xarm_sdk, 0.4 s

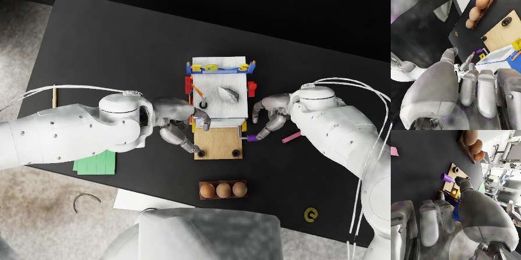R 432 -103 77, -59 15 -80, -80 -21 56, 52, tips -52 -65 200, -49 -128 201, -24 -78 96, -5 -82 91, 16 -87 80. L 343 63 226, -38 -60 -70, 92 -13 -38, 51, tips -50 65 199, -49 126 199, -25 77 99, -5 79 94, 14 83 85. Camera 245 48 1012, 15 4 -99, 24 -97 0
right.set_servo_cartesian([432.5, -102.7, 76.5, 145.1, 14.0, -84.8])
right.set_gripper_position(471)
right.move_thumb(-52.0, -65.4, 199.9)
right.move_index(-49.3, -127.8, 200.7)
right.move_middle(-24.3, -77.7, 96.4)
right.move_ring(-4.6, -81.7, 91.3)
right.move_little(16.1, -87.3, 80.4)
left.set_servo_cartesian([343.3, 63.1, 225.5, -151.5, 36.8, 100.1])
left.set_gripper_position(463)
left.move_thumb(-50.1, 65.2, 199.4)
left.move_index(-48.8, 126.2, 199.5)
left.move_middle(-25.4, 76.8, 99.3)
left.move_ring(-5.3, 79.3, 94.0)
left.move_little(13.6, 82.9, 84.6)

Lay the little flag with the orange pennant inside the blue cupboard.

right.set_servo_cartesian([432.5, -102.6, 76.6, 145.1, 14.0, -84.9])
right.set_gripper_position(493)
right.move_thumb(-51.6, -66.2, 199.8)
right.move_index(-49.1, -127.4, 200.6)
left.set_servo_cartesian([404.6, 58.0, 264.3, -175.7, 32.2, 64.1])
left.set_gripper_position(488)
left.move_thumb(-49.9, 65.7, 199.4)
left.move_index(-48.6, 125.6, 199.4)
